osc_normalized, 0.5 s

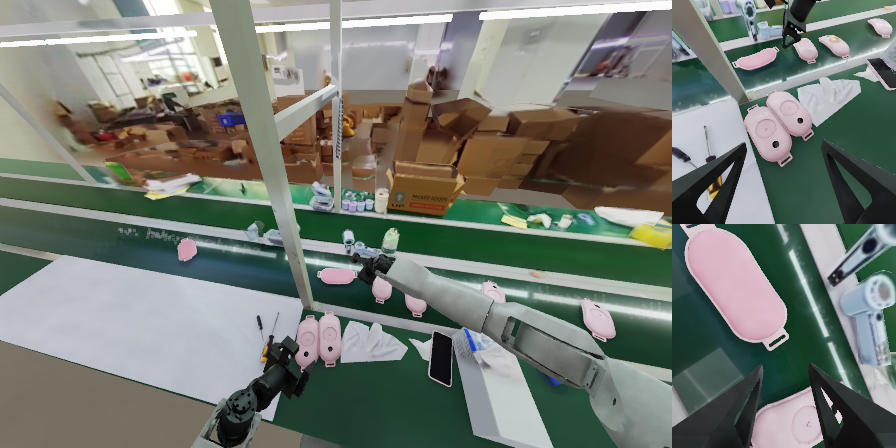R 664 -66 62, 41 26 -87, 78 -59 19, 55. L 322 178 158, 64 -45 -63, -57 -82 0, 89. Base. Camera 159 59 837, 75 0 -67, -2 -100 -2

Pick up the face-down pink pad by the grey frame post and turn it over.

[0.082, 0.059, -0.001, -0.125, 0.029, 0.519, -0.23, 0.000, 0.000, 0.000, 0.000, 0.000, 0.000, -0.98, 0.000, 0.000, 0.000]
